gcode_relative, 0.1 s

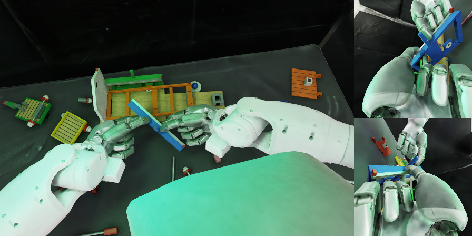R 429 53 159, -12 99 -11, -40 5 92, 6, tips -40 -87 193, -40 -100 193, -25 -78 97, -5 -81 92, 14 -86 82. L 447 91 174, 22 -97 -13, 40 21 -89, 23, tips -45 79 194, -45 110 195, -27 76 99, -5 78 94, 13 84 84. Camera 159 60 799, 41 -7 -91, -17 -98 0

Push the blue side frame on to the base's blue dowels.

T1 G91 G1 X0.0 Y0.0 Z0.0 A0.0 B0.0 C0.0 S0.0
T2 G91 G1 X0.4 Y-1.0 Z0.5 A0.0 B0.0 C0.0 S22.4
